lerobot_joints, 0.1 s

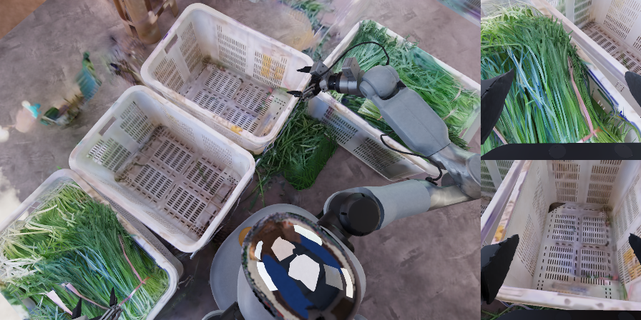R joints -133 29 106 111 63 -29 -37, 418 -470 581, 76 32 -56, 40 -92 2, 92. L joints 133 -50 -112 -123 -54 33 49, 299 449 579, 74 -30 -60, -39 -92 -2, 92. Camera 133 33 1486, 20 -18 -96, -66 -75 0
{"right_j1.pos": -133.4, "right_j2.pos": 28.9, "right_j3.pos": 105.7, "right_j4.pos": 110.6, "right_j5.pos": 62.6, "right_j6.pos": -28.8, "right_j7.pos": -36.7, "right_grip.pos": 100, "left_j1.pos": 133.2, "left_j2.pos": -50.3, "left_j3.pos": -111.6, "left_j4.pos": -122.8, "left_j5.pos": -53.7, "left_j6.pos": 32.7, "left_j7.pos": 49.5, "left_grip.pos": 100}

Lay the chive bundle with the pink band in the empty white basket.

{"right_j1.pos": -138.5, "right_j2.pos": 31.8, "right_j3.pos": 106.6, "right_j4.pos": 100.2, "right_j5.pos": 59.7, "right_j6.pos": -20.8, "right_j7.pos": -45.4, "right_grip.pos": 100, "left_j1.pos": 133.2, "left_j2.pos": -50.3, "left_j3.pos": -111.6, "left_j4.pos": -122.8, "left_j5.pos": -53.7, "left_j6.pos": 32.7, "left_j7.pos": 49.5, "left_grip.pos": 100}
